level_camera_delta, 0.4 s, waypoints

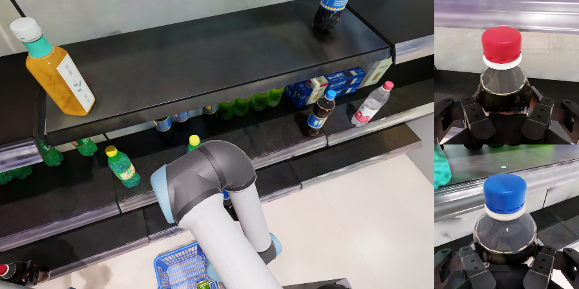R 40 894 309, 10 50 86, 99 1 -11, 59. L -672 946 76, -38 50 78, 90 0 44, 59. Camera 1279, 1 85 53, 100 -1 0

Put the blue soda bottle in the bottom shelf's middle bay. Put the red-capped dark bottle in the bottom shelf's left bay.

R462655574499481499461 L425615554500491500460
